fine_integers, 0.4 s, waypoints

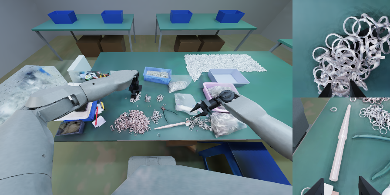R 409 -261 118, -28 78 -56, 94 33 0, 36. L 637 145 40, 0 1 -100, 8 100 1, 19. Base. Camera 160 59 671, 57 0 -82, -1 -100 0
40867,-26059,11774,-12970,-18366,-6920,3634,63690,14461,4035,1306,31387,108,1865,0,0,0

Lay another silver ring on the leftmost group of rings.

40850,-26059,11757,-12965,-18369,-6911,3582,63679,14398,3234,1311,31389,94,1275,-6,0,-2
